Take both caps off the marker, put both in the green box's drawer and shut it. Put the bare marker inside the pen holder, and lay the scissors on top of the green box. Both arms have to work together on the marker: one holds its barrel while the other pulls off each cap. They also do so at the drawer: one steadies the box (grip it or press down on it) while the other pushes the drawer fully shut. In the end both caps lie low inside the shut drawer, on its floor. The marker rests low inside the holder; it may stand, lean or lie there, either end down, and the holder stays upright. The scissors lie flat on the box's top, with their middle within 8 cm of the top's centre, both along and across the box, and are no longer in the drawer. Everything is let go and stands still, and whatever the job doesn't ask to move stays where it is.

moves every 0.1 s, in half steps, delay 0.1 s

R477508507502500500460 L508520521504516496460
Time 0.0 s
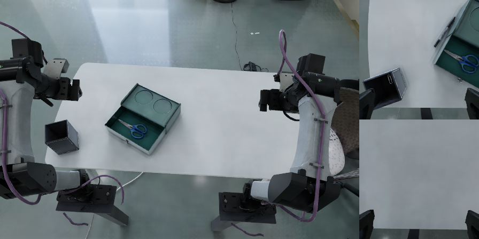C558 R581652362500591542600503493090 L405651370502589545600500495090

R455514513504498498460 L519542542509534491460
R410528520506488497460 L527578560509550487460
R380530521508482499480 L528598571508560483480
R358536523508478499489 L528614577508564481489
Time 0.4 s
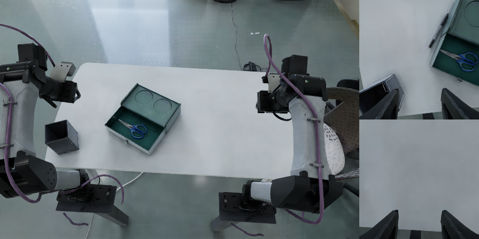C558 R571656363498591541600502501037 L407660374512590543598495482037

R352540528506476501500 L528620577508566479500
R350542528506476501500 L527622567508560479500
R348546530504474502500 L525620560508554479500
R343540533506472501500 L521606546508542483500
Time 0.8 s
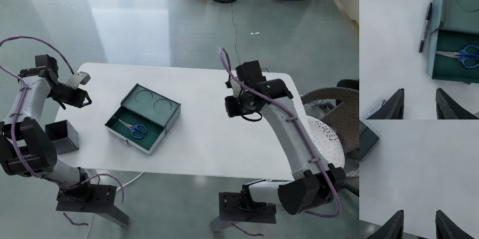C558 R541664365488591539597502525031 L411685384534589531587483454031

R339530535508470503500 L518594536508534485500
R338530531508470503500 L519586526509528487500
R336528532508470503500 L518586520507524487500
R336530528508466503500 L517572510501518488500
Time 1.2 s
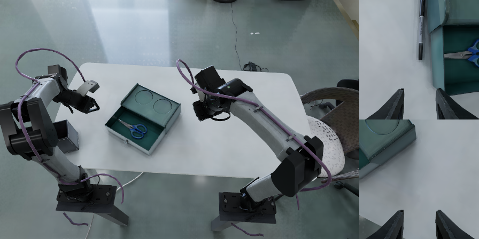C558 R518672367483592535591501542031 L412700387541587526579479443031

R338534525506462501500 L516556502497512490500
R339538519504460502500 L514526500499508492500
R337540514500458502500 L512510497501506492500
R338544505498458498500 L512504495499504492500
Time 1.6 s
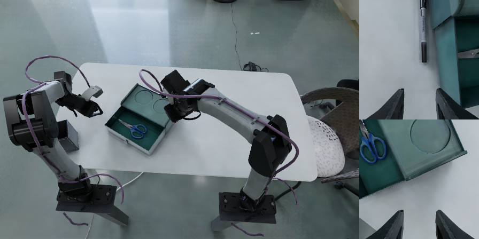C558 R489681369477592530579500562031 L413708389544587523576478440031

R343550501496458496500 L513504493497504492500
R345554501496456498500 L513504491497504492500
R351558500496456498500 L513504491497504492500
R378560505500460502500 L511504491497502492500
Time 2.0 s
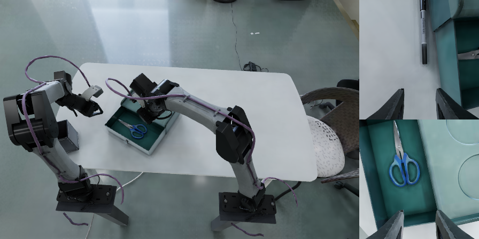C558 R466688371472593525566500575031 L413708389545586524576478439031

R402562507505462508500 L509504493495502494500
R457566497500474502500 L506502495
R488564497498484498500
R497546494498490498500
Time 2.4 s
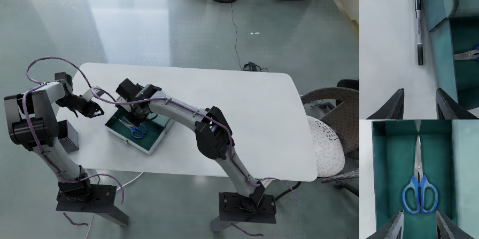C558 R453699372468592521554500584031 L414709388547585522575475438031

R500534496498494498500
R494518499
R494514499 L498498502
R496514496 L498496502
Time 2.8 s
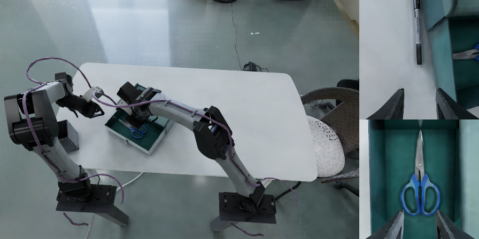C558 R453701372468592521553499585031 L415709388547585522574474438031

R498514496 L498498504
R498514496 L498496504
R500514498 L498496504
R500512498 L496498504
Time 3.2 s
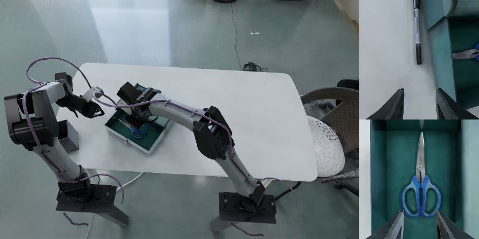C558 R453702372467592520552500586031 L415709388547585522574474438031

R500508498 L498498502
hold
hold
hold
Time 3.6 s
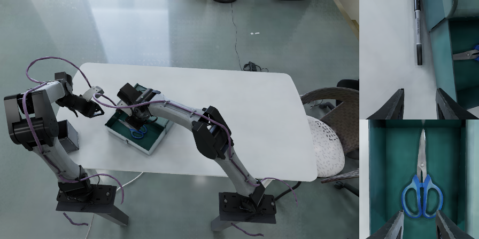C558 R453703371468593519551500586031 L414709388547585522574474438031

hold
R493516507502500504500 L510518515504496502495
R487536511505500506500 L521534530506492503495
R489562511505500506500 L538556532504494502500
R493576509502500504500 L547574525
R495566507502500502500 L538572512496496500500
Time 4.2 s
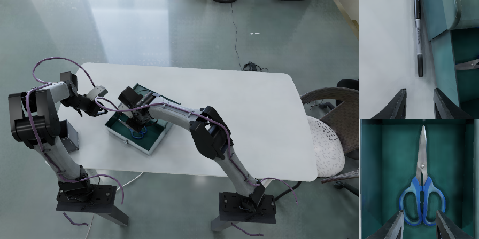C558 R453710372467592519551500586031 L419712391547585524574476438026

R493550507 L523560508
R491532507 L511546507500496502500
R491526507502500504500 L507544505
R494528505 L506546497
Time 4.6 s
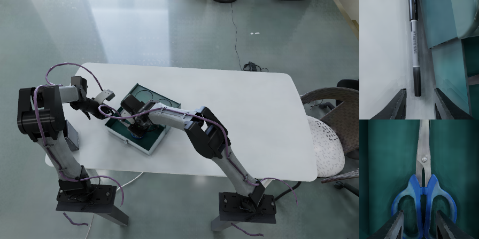C558 R453719371468593519551500586031 L423720393548585523574475438026

R500534502500500498500 L505548491496498502500
R502524500 L501538490
R500512500 L499526492
R500506500 L499518492
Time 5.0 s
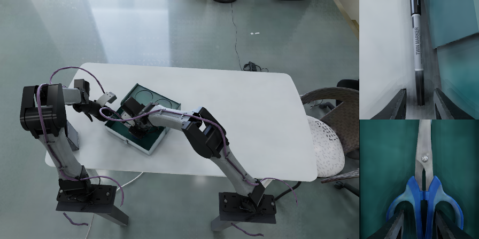C558 R453723372468593519551500586031 L424725393548585522574474437026

R502506500 L499516490
R502506500 L499516490
R502506500 L499516488
R502506500 L501516488
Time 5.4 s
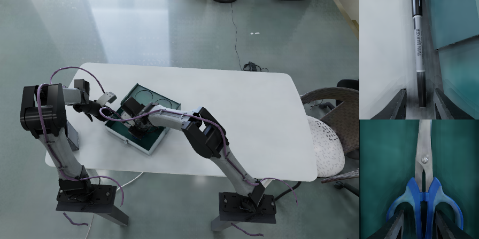C558 R452723372467593519551500586031 L424725393548585523574475437026

R502506500 L501516488
R504506500 L499516488
R504506500 L499516486494498503500
R504506500 L499516486494498503500
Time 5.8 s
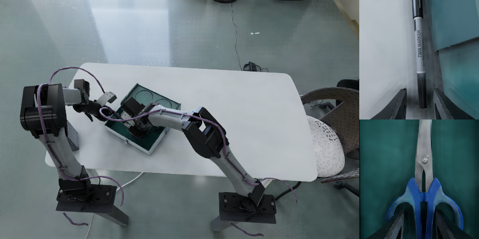C558 R452723372467593519551500586031 L424725394548584524574475437026

R502506500 L499516486494498503500
R504506500 L499516486494498503500
R502506498 L499516486494498503500
R502504498 L499516486494498503500
R502504498 L499516486494498503500
R504504500 L499516486494498503500
R502504498 L498516484492498503500
R502504498 L498516484492498503500
R502504498 L498516484492498503500
R502504500 L498516484492498503500
R502504500 L498516484492500503475
R502504498 L498516484492500503475
R502504498 L501512488494500503491
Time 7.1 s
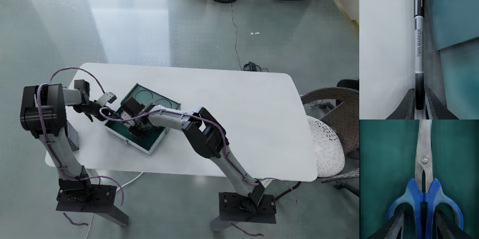C558 R452723372467593519551500586031 L424725394548584524574476437009

R502504498 L499510490494500503494
R502504498 L499510490496500502494
R502504498 L501510490496500500494
R502504498 L490494497494502501494
R502504500 L478478502494506499494
R502504500 L464474516494506499494
R502504498 L453470529
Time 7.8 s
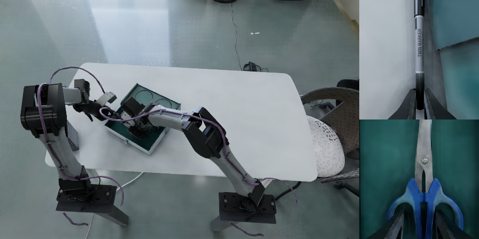C558 R452723372467593519551500586031 L423725394548585521573474437008

R502504498 L450476540504502500494
R502504498 L452480543508502499494
R502504500 L460486541508502499494
R502504498 L462490542508502497494
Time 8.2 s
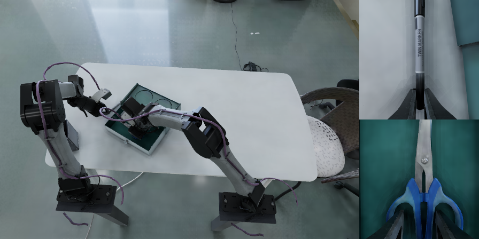C558 R452723372467593519551500586031 L416724399547586520574474438008

R502504498 L473492531508500497494
R502504498 L482492518506498499494
R502504500 L489492509
R502504500 L489494507502498502494
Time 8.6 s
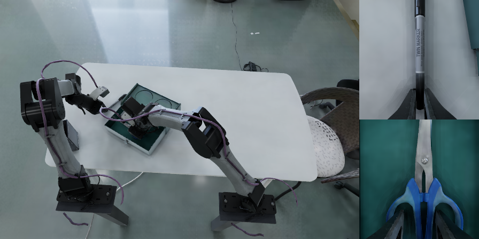C558 R452723372467593519551500586031 L414725401548585521573474437008

R502504498 L489494507502498502522
R502504498 L489494507502498502522
R502504498 L489494507504498502517
R502504498 L485498512505498506500
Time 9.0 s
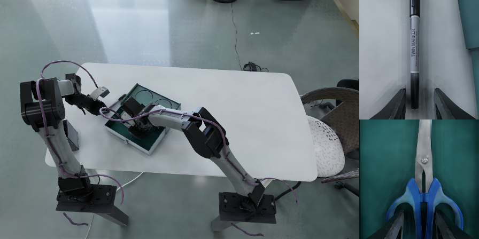C558 R452723372467593519551500586031 L415724400550584519573471438028

R502504498 L483498512505498506500
R502504498 L483498512505498506500
R502504500 L489472551531494511500
R502504500 L498448591560488516500
R502504500 L511442601572488518500
R502504498 L525436604576490518500
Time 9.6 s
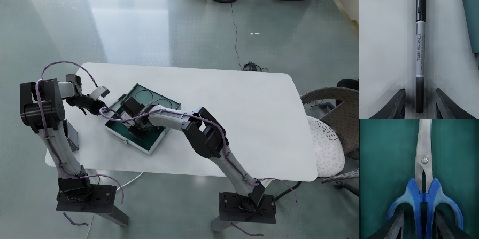C558 R452723372467593519551500586031 L416725404545584531576483437028

R502504498 L527462584560494512500
R502504498 L521488562545496505500
R502504498 L507498546528498501500
R502504498 L503510526516498500500
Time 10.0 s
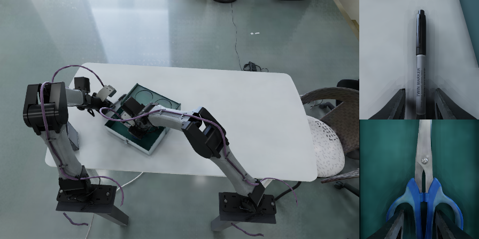C558 R452723372467593519551500586031 L420725409541579546577498436028

R502504498 L500510516508500499500
R502504500 L501508508
R502504500 L500508502
R502504498 L500508500
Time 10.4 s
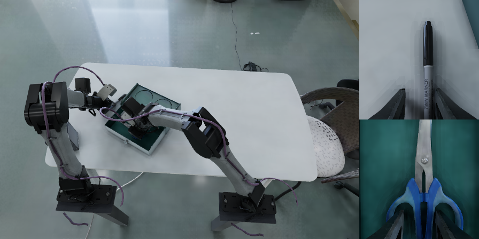C558 R452723372467593519551500586031 L421725412541576551577501436028

R502504498 L500508500
R502504498 L498508500
R502504500 L500508500
R502504498 L500508500
R502504498498500500470 L498508498498500500472
R502504498498500500470 L498508498498500500472
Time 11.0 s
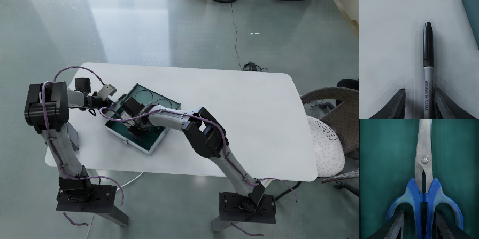C558 R452723372468592520551499586020 L421725413542575551577501436012

R502504496498500500482 L498508496496498500489
R502504496498500500482 L497508494496498500494
R502504496498500500482 L499508494496500500494
R502504496 L499508494496500500494
R510456485 L499470490494500501494
R520408476496504500490 L499432488492500499494
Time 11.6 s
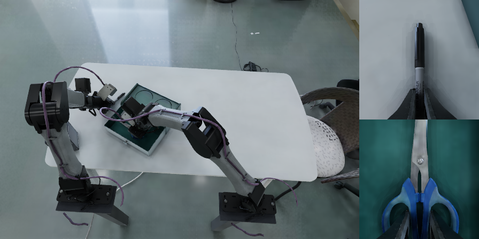C558 R452723372468592520551499586020 L421725413541575551577502436008

R525368471498506500490 L500390484492500499494
R523326473502506504490 L500352482494500501494
R510298481509502513490 L509320487502506496494
R499284488514498519490 L517304490507514493494
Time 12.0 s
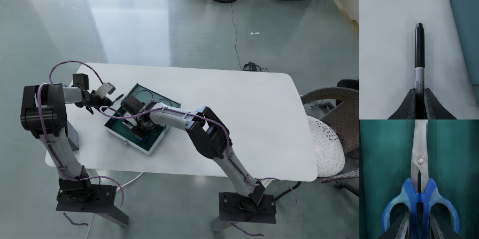C558 R458717368474595515552501585020 L421717408540581543577495437008

R518322520514494521490 L528310463500524484494
R548370549512490517490 L539320433491532477494
R572414573511490513490 L556350401478544464494
R590436593511492511490 L566372382469552457494
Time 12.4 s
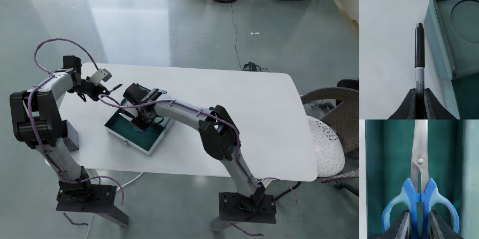C558 R464702373471594516550501586020 L425692403549580533569487429008

R581452596511494511490 L567398378467554453494
R558456594511492513490 L568418380467554451494
R532466575512494515490 L557444409473542459494
R512484555512494515490 L547454437484532467494
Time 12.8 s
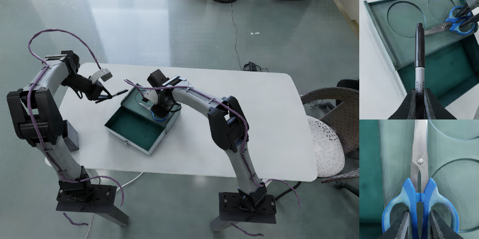C558 R479705387473595516553500585020 L431685390565576507549465420008

R495496529509494513490 L533454466497518476494
R489500513507496511490 L523456486504510483494
R489494507507496507490 L516460496509504487494
R490492503507498505490 L512464501509500489494
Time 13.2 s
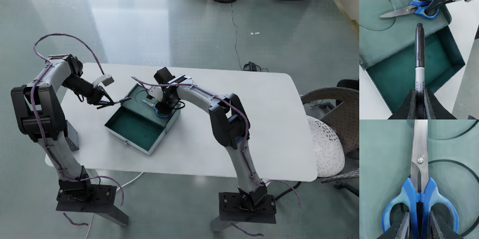C558 R481707391468593517552502586020 L434685383570571493539454420008

R490492499506498501490 L512464503509500489494
R490492497506498501490 L512464503509500489494
R492492497504498502514 L512464503509500489494
R490492497504498502512 L512464503509500489494
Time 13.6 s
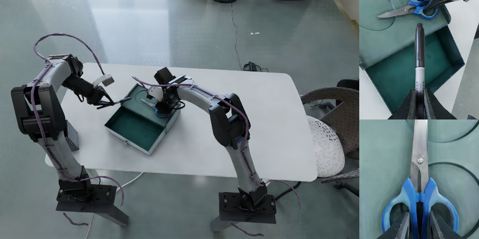C558 R481707391468593517551502586020 L434685383570571493539454420008

R492492497504498502510 L510464503509500489494
R496492498 L510466503509500491494
R496492500 L506470503509500493494
R498492498 L504474504508500497494
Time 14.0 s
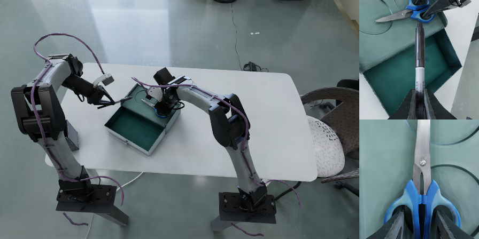C558 R480707391468593518551501586031 L435684383572569494537453420008

R497434494506494501500 L514472484512504495494
R499376490509492505500 L525472467513508493494
R489348469517470510500 L540490437505512489494
R471326457528448519500 L548516418493514489494
